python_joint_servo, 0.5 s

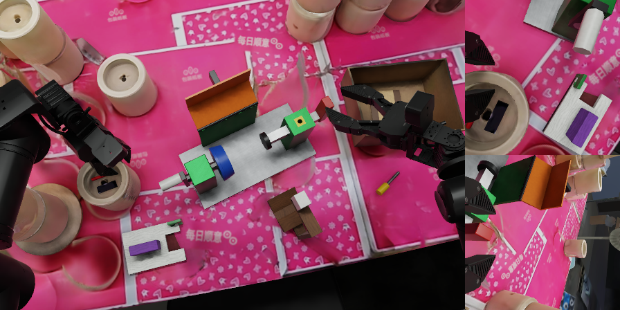R joints 18 -31 -21 -127 -21 41 43, 471 -280 219, 70 54 -47, 61 -79 0, 56. L joints -77 36 -88 -49 -3 -44 -83, 480 243 128, -17 -11 -98, -53 85 0, 33. Camera 213 28 1021, 24 -6 -97, -25 -97 0
right.servo_j([0.313, -0.539, -0.372, -2.216, -0.363, 0.723, 0.742])
right.gripper.move(0.056)
left.servo_j([-1.340, 0.629, -1.530, -0.861, -0.056, -0.768, -1.450])
left.gripper.move(0.033)

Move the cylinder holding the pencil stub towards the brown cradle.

right.gripper.move(0.055)
left.servo_j([-1.332, 0.619, -1.532, -0.833, -0.061, -0.787, -1.435])
left.gripper.move(0.000)
